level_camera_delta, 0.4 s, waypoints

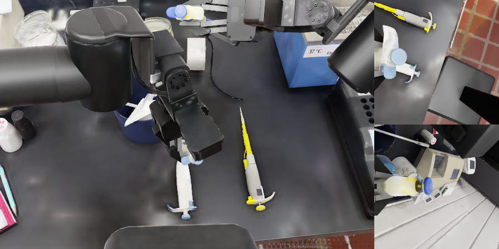R 15 490 509, -90 30 30, 3 -65 76, 20. L 15 643 335, 18 97 -16, -90 9 -43, 28. Camera 864, 2 86 52, 100 -2 0

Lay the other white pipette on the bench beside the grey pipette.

R587607455532471471480 L541586512539514507472
